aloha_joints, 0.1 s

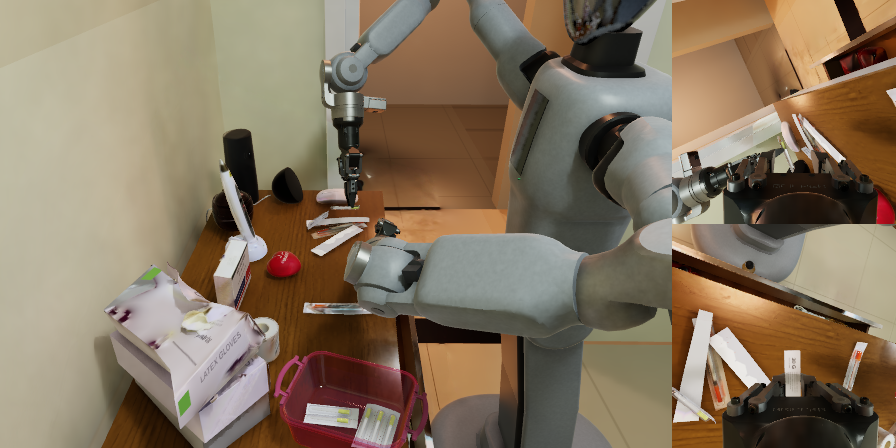R joints -107 -52 54 107 -26 46 3, 407 -134 114, -5 48 -87, -24 84 48, 17. L joints -45 -15 105 -112 59 -36 -32, 364 67 149, -1 -93 -37, 41 34 -85, 42. Camera 429 884 665, 1 -86 -51, -100 -1 0
[-0.788, -0.267, 1.830, -1.962, 1.024, -0.632, -0.550, 0.41, -1.871, -0.906, 0.944, 1.864, -0.462, 0.811, 0.057, 0.17]

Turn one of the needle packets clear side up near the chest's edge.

[-0.723, -0.321, 1.823, -1.909, 0.991, -0.551, -0.663, 0.38, -1.939, -0.709, 0.974, 1.880, -0.648, 0.757, 0.320, 0.00]
